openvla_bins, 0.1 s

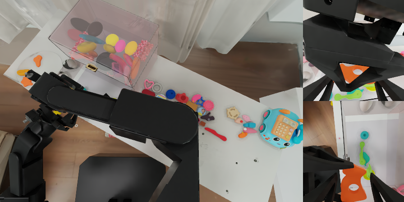R -291 -15 513, -23 9 97, 51 -83 20, 55. L -290 4 514, 59 -75 29, 80 58 -13, 65. Camera 686, 1 -24 -97

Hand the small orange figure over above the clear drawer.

130 128 123 128 128 128 141 124 130 127 128 127 127 151
